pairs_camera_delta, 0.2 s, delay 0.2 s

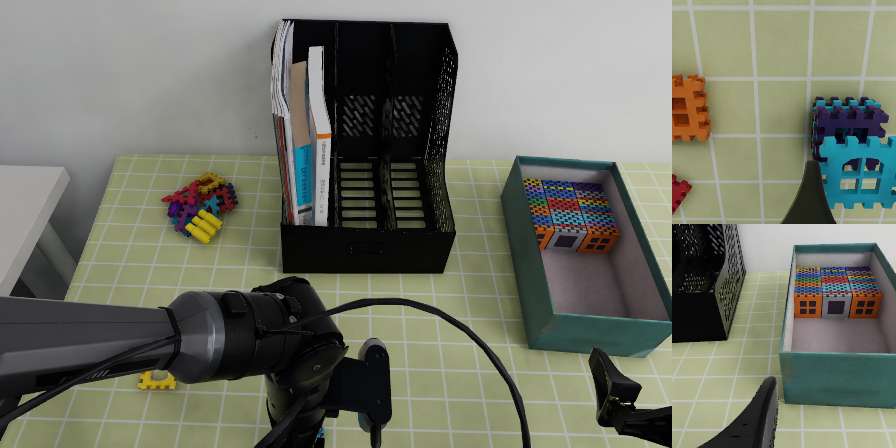R 322 143 511, -2 -48 88, 100 4 5, 100. L -40 223 545, -5 65 76, -2 76 -65, 47. Camera 629, 1 -65 -76

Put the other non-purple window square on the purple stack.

R: position x=+0 y=+0 z=+0 rotation rx=+0.0 ry=+0.1 rz=-0.1 | L: position x=+1 y=+5 z=+5 rotation rx=-0.1 ry=+0.0 rz=-0.1 grip=-12
